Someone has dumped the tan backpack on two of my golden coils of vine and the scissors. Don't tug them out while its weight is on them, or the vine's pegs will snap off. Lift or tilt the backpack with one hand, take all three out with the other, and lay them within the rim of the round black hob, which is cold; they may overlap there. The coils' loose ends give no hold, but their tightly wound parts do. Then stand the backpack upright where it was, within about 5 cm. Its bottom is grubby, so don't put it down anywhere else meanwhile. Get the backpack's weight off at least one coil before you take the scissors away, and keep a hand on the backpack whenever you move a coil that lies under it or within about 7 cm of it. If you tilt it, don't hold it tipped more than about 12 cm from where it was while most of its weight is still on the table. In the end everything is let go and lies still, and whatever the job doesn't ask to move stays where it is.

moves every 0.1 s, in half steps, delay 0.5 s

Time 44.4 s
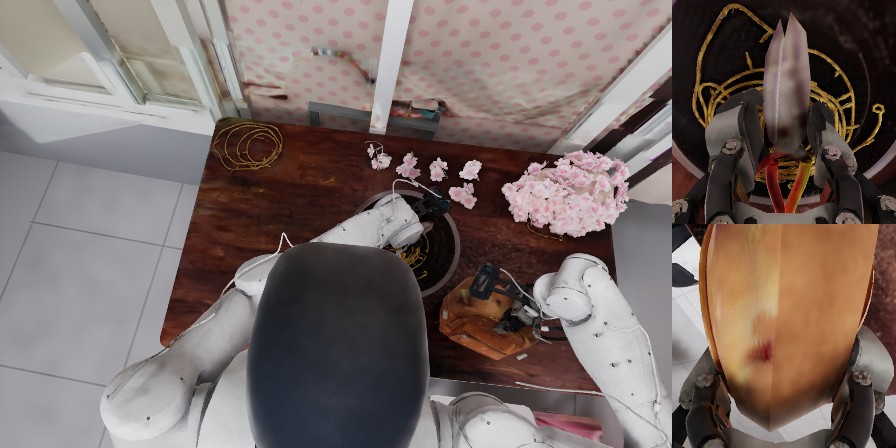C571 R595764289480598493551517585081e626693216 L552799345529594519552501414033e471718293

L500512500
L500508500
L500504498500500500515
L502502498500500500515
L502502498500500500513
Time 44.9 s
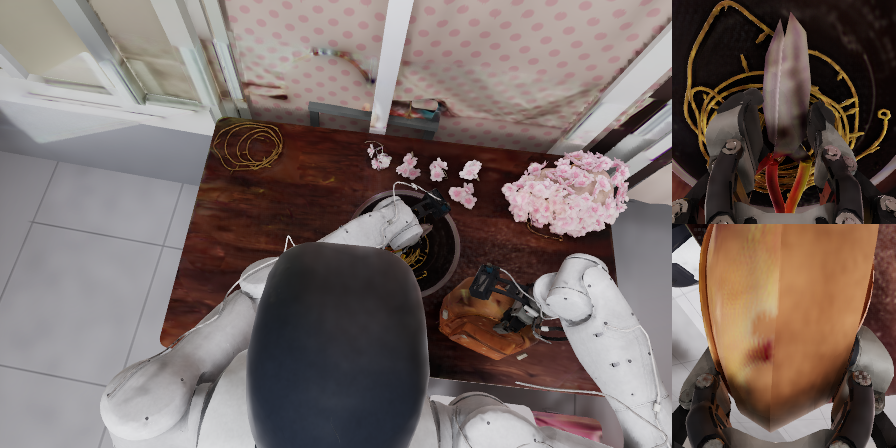C571 R595764289480598493551517585081e626693216 L553803345529594519552501414033e473718292

hold
hold
hold
hold
hold
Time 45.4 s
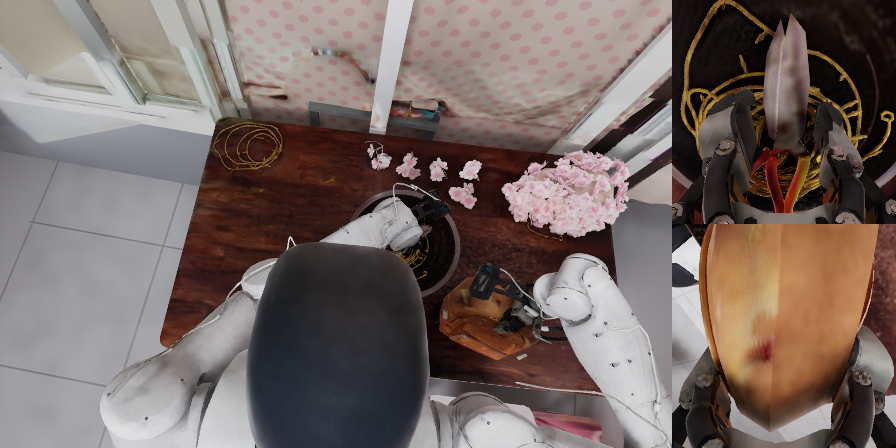C571 R595764289480598493551517585081e626693216 L553804345529594519552501414045e473718292

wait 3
R494496501 L498470500
R489490504 L496440501
R485486507 L496422503
R491490506 L501450504
R474492513502496500490 L473476507502498498500
R453494522502494500490e508482541 L440490508500494498500
R442494524500490500490e511480553 L422494507500494498500
R465498511498494498490 L455494501
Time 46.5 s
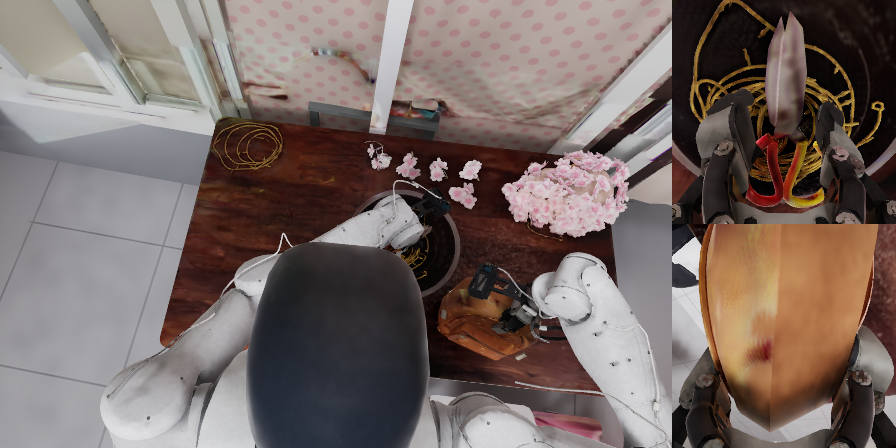C571 R594763290480598492551517584081e627693217 L552797344528594519552502415046e469719294

R460494512498494500490 L457496500500498500500
R447486521500494500490 L444494503500496500500
R432482526502490502490 L422498507500492500500
R455486519502492500490 L448496504
R455488521500494500490 L449496502500496498500e444498507
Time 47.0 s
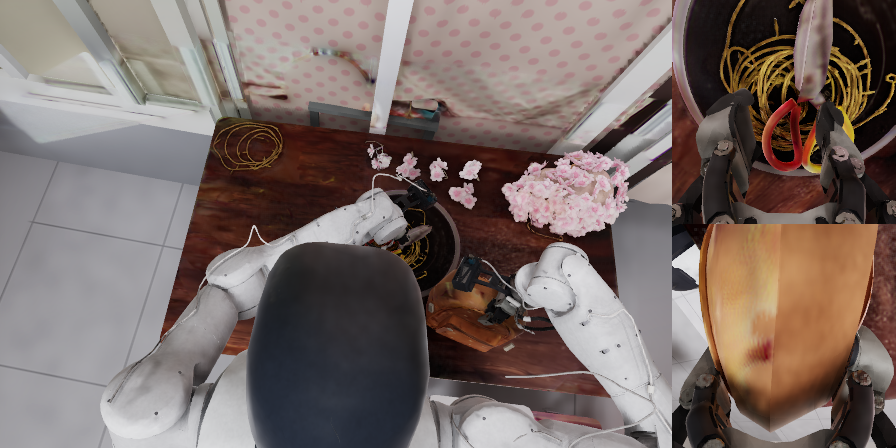C571 R586761294480598493548516586081e628691225 L541792346529594520555502416046e455723298

R446486525500494500490 L437494502e434498505
R435484529502490502490 L421496512502494502500
R455488521502494500490 L450496504
R455490521500494500490 L449496502500496498500
R444492526500494500490 L438494504500496498500
